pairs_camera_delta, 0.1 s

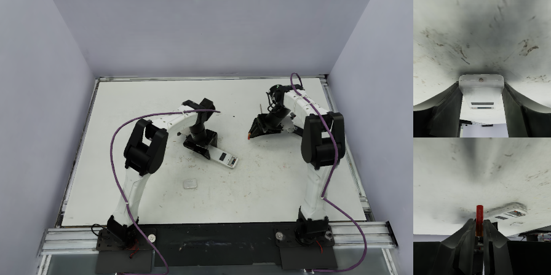R 190 -14 1045, -31 55 77, 19 83 -52, 9. L 15 57 1064, 14 58 80, 49 -75 45, 54. Camera 950, -2 -52 -85

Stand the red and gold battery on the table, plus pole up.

R: position x=-10 y=+8 z=+12 rotation rx=-1.2 ry=-3.3 rz=+2.1 grip=-6 | L: position x=+3 y=-1 z=+3 rotation rx=-0.1 ry=-0.1 rz=-1.0 grip=-19
